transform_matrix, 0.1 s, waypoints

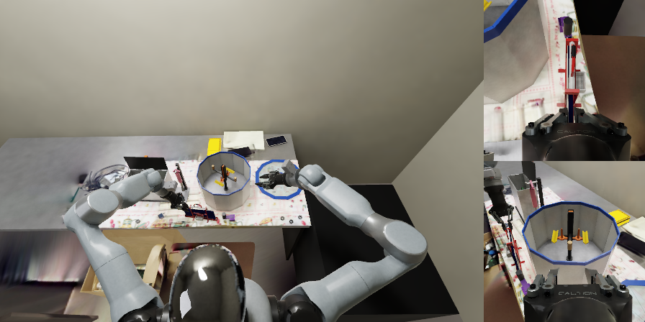R 567 -163 256, 43 63 -65, 83 -56 1, 44. L 526 214 72, -8 -41 -91, -98 18 0, 11. Camera -51 -62 1164, 64 -2 -77, -5 -100 -2
right matrix: 0.358 0.828 0.431 0.567 0.538 -0.560 0.630 -0.163 0.763 0.006 -0.646 0.256; gripper: 0.044
left matrix: -0.164 -0.983 -0.079 0.526 -0.891 0.182 -0.415 0.214 0.422 0.003 -0.906 0.072; gripper: 0.011

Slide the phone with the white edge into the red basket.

right matrix: 0.355 0.829 0.432 0.567 0.538 -0.559 0.631 -0.163 0.765 0.008 -0.644 0.255
left matrix: -0.175 -0.981 -0.079 0.526 -0.888 0.192 -0.419 0.215 0.426 -0.003 -0.905 0.073; gripper: 0.030
